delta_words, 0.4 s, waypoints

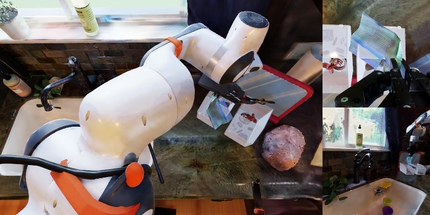R 218 620 390, 3 100 4, -82 0 57, 9. Camera 850, -1 88 47, 100 1 0

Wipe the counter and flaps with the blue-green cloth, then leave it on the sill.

R left 62 up 42 away 26 tipnear 1 cw 1 close 9
